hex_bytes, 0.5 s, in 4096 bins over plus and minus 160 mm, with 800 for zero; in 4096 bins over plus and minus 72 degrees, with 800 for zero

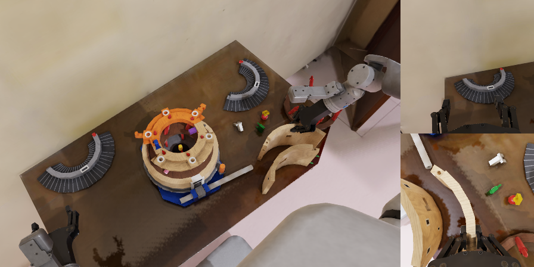R 295 786 457, -50 87 -5, -9 0 100, 13. L -348 686 150, -50 25 83, 85 1 52, 72. Camera 901, 0 88 48, 100 0 0

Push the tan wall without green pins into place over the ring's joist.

8987F26F9800800800FFF800800800800800800000
